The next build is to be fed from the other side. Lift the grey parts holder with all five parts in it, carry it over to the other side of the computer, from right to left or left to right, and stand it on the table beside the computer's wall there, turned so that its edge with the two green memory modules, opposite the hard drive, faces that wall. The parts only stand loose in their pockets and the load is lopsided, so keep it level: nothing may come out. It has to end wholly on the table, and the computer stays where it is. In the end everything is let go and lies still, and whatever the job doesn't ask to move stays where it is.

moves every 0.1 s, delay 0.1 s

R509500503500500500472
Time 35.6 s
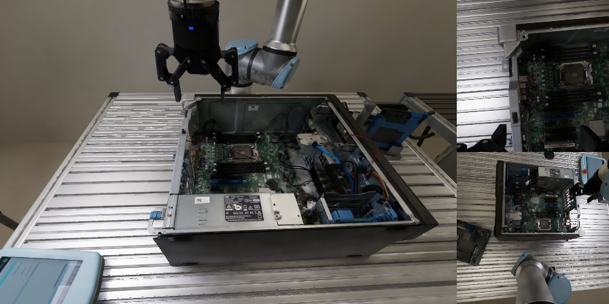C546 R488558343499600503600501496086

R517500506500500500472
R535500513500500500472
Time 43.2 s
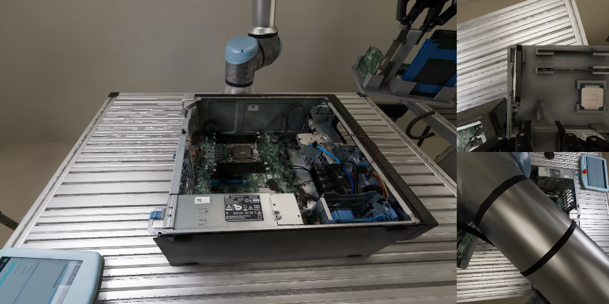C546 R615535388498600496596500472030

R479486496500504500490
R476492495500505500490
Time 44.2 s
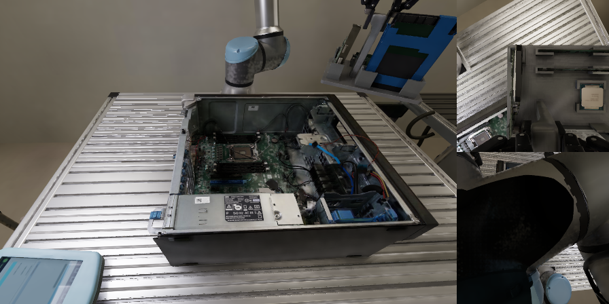C546 R583529382498600496588500453030

R437501486500512500490
R436501486500512500490
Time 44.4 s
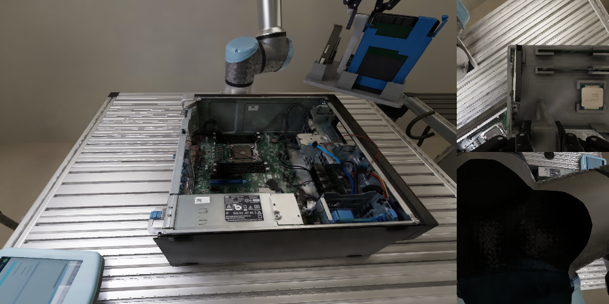C546 R572529379498600496584500446030

R436501486500512500490
R436502485501512500490
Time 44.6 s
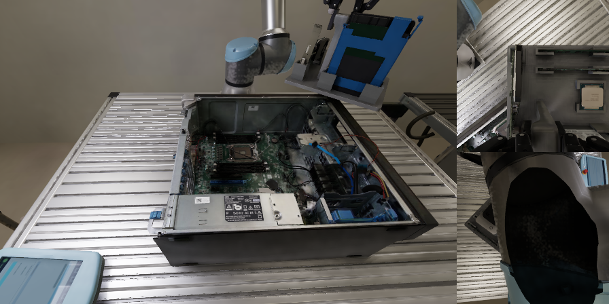C546 R560529377497600496580500440030

R436502485501512500490
R436502485501512500490
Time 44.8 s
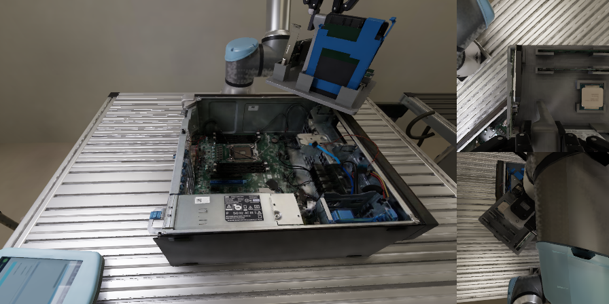C546 R548529374497600496575500434030

R436501485500512500490
R437501485500512500490
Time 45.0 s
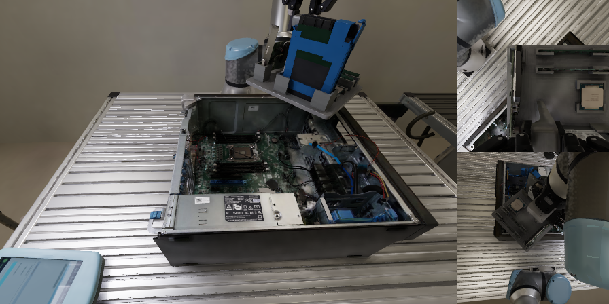C546 R536529371496600497570500429030

R437501484500512500490
R437501483500512500490
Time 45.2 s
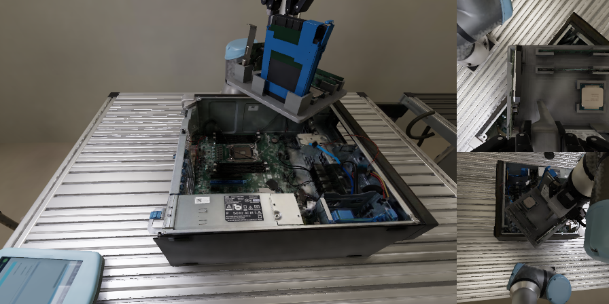C546 R525529369496600497564500423030

R436501482500512499490
R436501482500512499490
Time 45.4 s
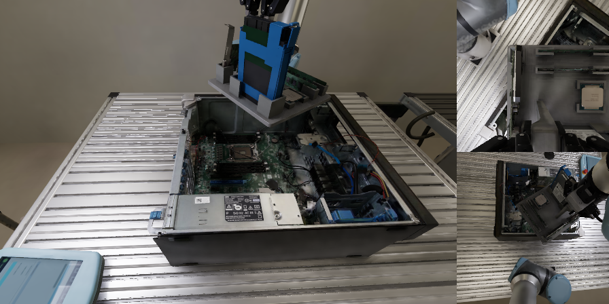C546 R513529366496600497558500419030

R437501482500512499490
R437500482500512500490
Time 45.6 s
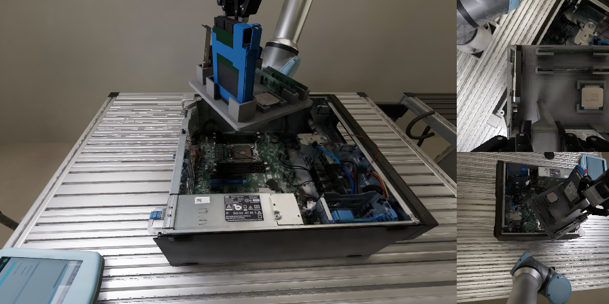C546 R501529363496600497552500414030

R437500482500512500490
R436500481500512500490
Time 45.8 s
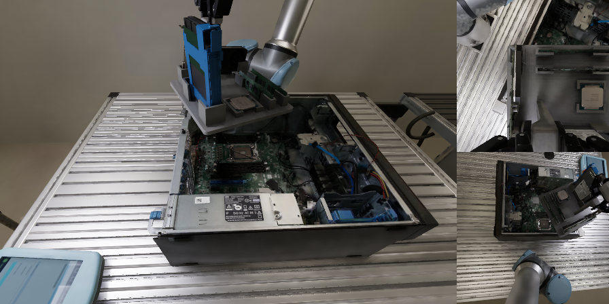C546 R490529360496600498545500411030

R437501481500513500490
R437501481500513500490
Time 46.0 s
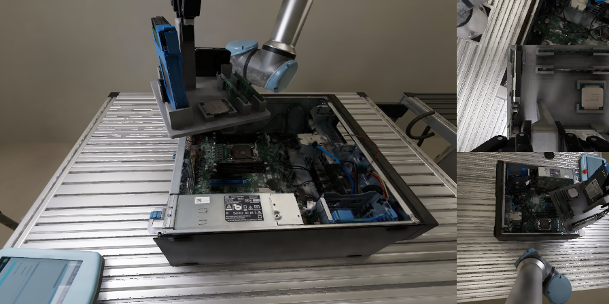C546 R478529356495600498538500408030

R439501482501512500490
R441501482501511500490
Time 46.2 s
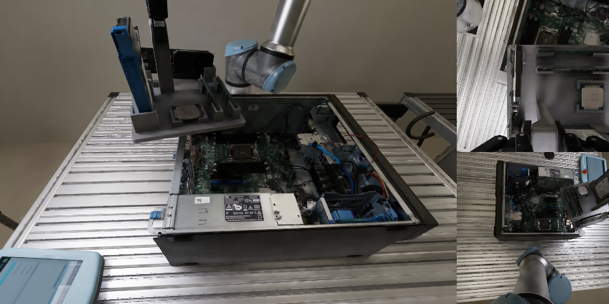C546 R467529353495600498530500405030

R446501483500510499490
R449501484500510499490
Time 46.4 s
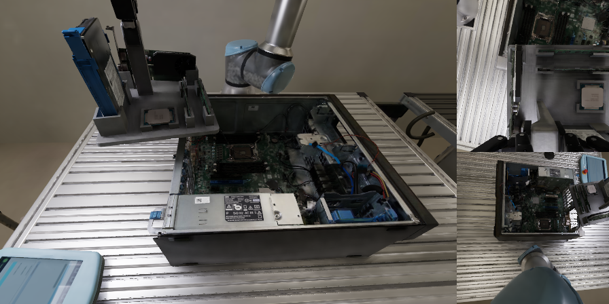C546 R456529350495600499524501403030

R455501486500509499490
R458502487500508500490
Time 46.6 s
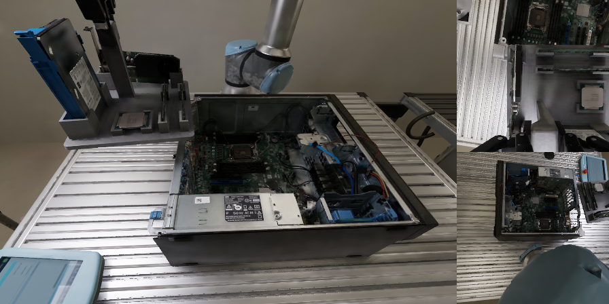C546 R447529347496600499518500402030

R464509489500507500490
R467514489500506500490
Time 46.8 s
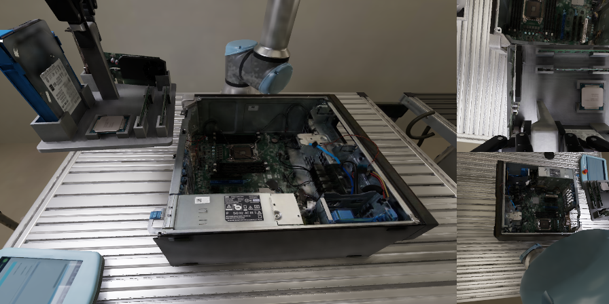C546 R440530345495600500513500401030

R474528491500505500490
R476537493500505500490
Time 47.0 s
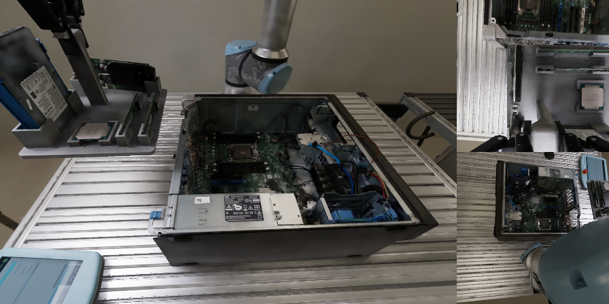C546 R434533343495600500510500400030

R483553495500504500490
R486559496500503499490
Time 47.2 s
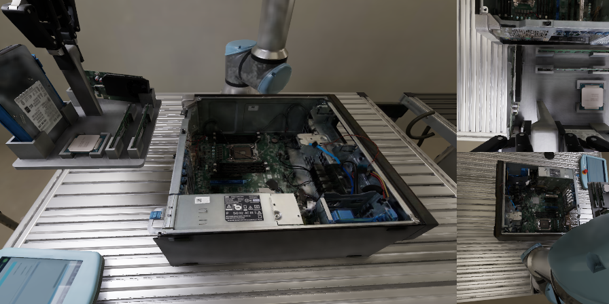C546 R430540342495600500507500400030

R492565498
R495565499
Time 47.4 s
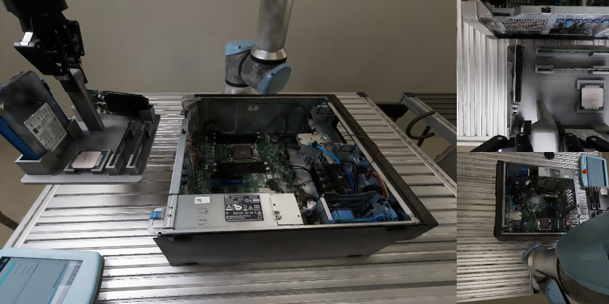C546 R427551341495600500505500400030

R499565500501501498490
R500563500501501497490
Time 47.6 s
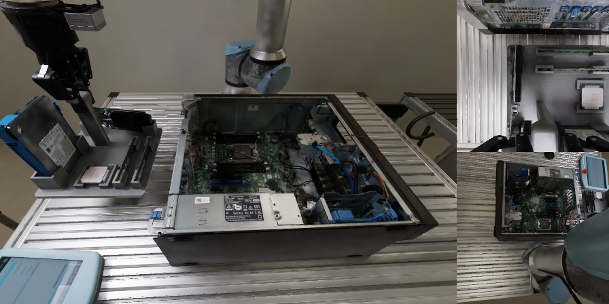C546 R427562341496600500505500400030

R500555500500500496490
R501548500500500497490
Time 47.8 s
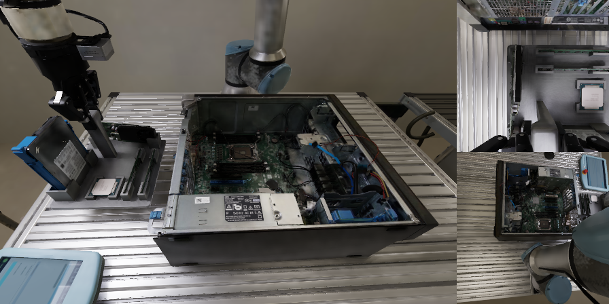C546 R426573341497600500504500400030

R501535500
R501527500
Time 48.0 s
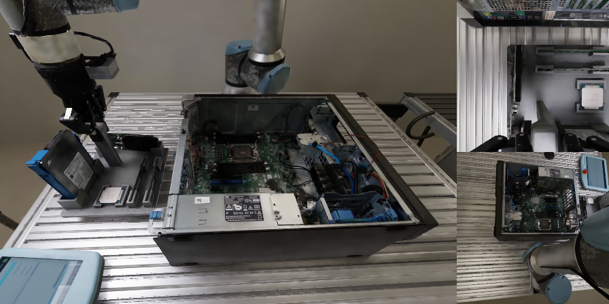C546 R426581341499600500505500400030

R501516500
R501512500
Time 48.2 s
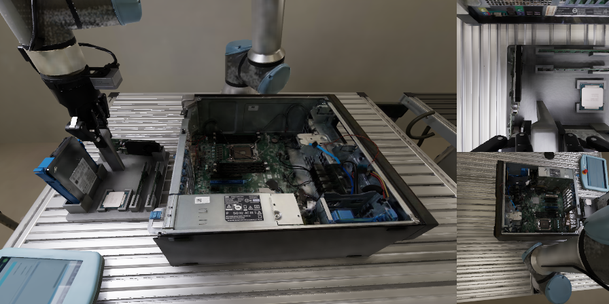C546 R426585341499600500505500400030

R501507500
R501506500
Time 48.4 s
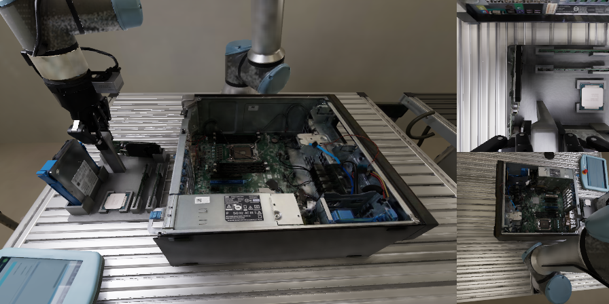C546 R426587341499600500505500400030

R501504501
R502503501
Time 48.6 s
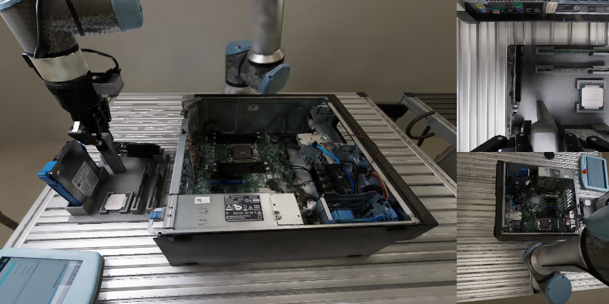C546 R426587341499600500505500400030

R501502501
hold
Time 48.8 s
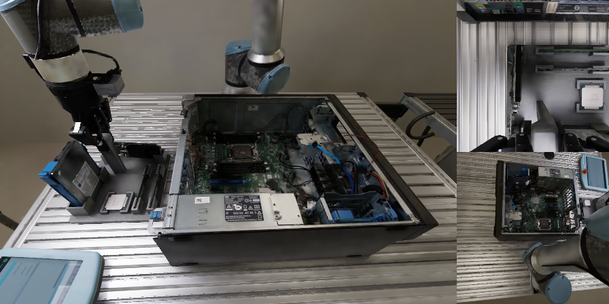C546 R426588341499600500505500400030

hold
R501501500500500499540
R501501500500500499540
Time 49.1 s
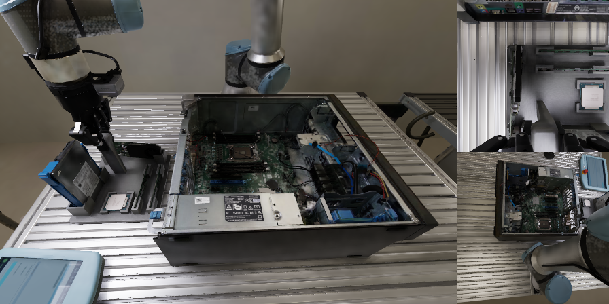C546 R426588341499600500505500400030

R501501500500500499540
R500500500500500500540
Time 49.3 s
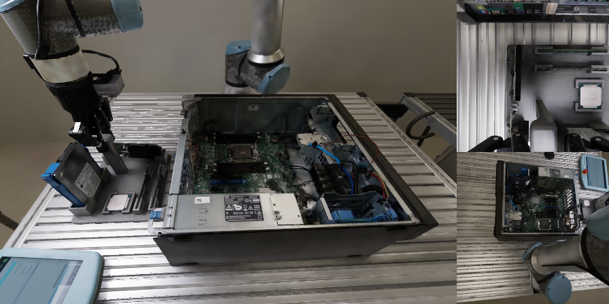C546 R427588341500600500505500400043

R500494500500500500537
R500488500500500500525
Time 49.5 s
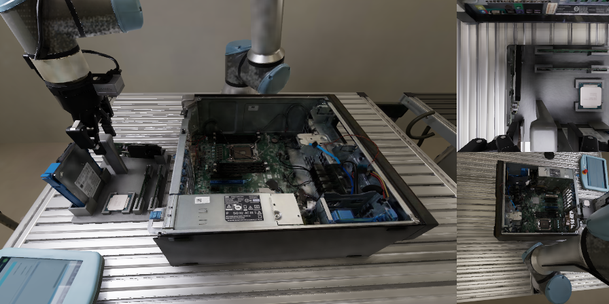C546 R427588341500600500505500400068

R500473500500500500512
R500462500
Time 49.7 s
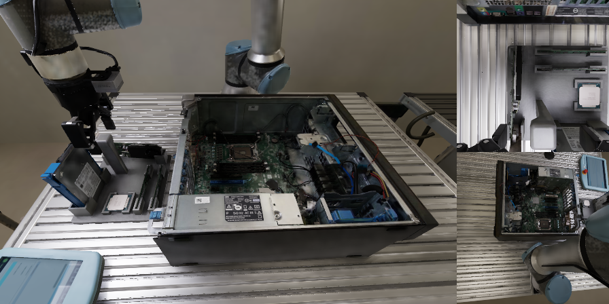C546 R427585341500600500505500400086

R500453500
R500452500
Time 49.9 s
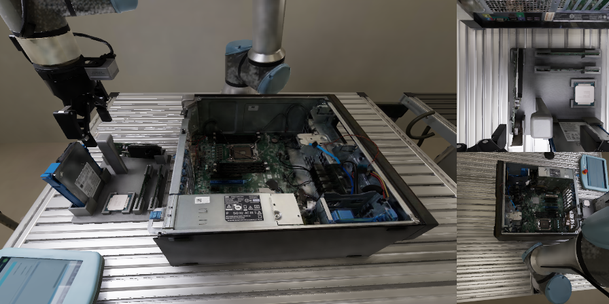C546 R427578341500600500505500400086

R500461500
R500471500
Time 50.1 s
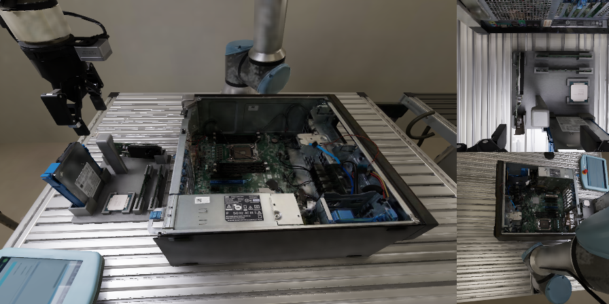C546 R427570341500600500505500400086

R500486501
R500493500
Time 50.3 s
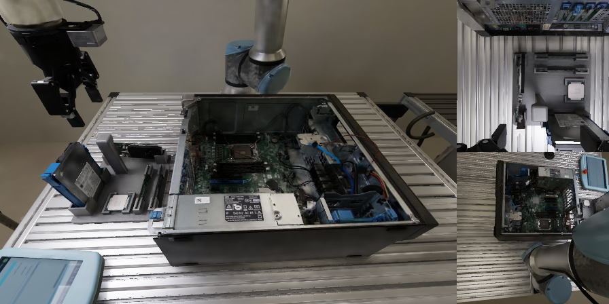C546 R427565341500600500505500400086

hold
hold
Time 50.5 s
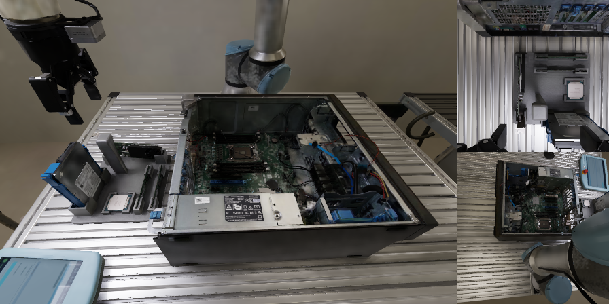C546 R427564341500600500504500400086

hold
hold
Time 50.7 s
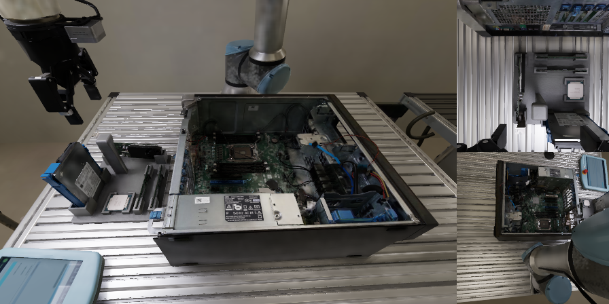C546 R427564341500600500504500400086

hold
hold
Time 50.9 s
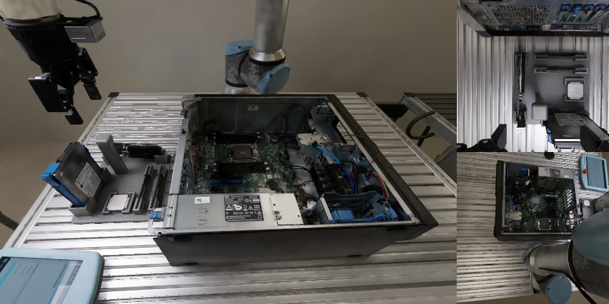C546 R427564341500600500504500400086

hold
hold
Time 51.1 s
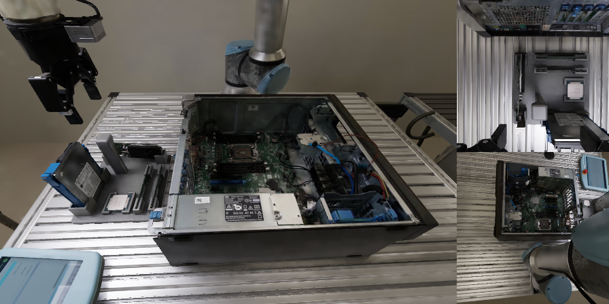C546 R427564341500600500505500400086

hold
hold
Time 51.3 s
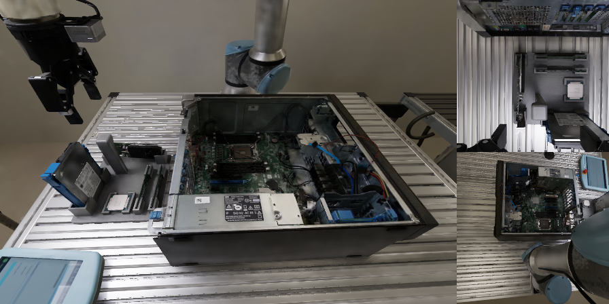C546 R427564341500600500505500400086

hold
hold
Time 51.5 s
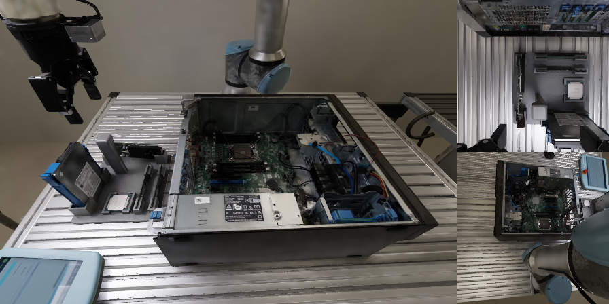C546 R427564341500600500505500400086

done
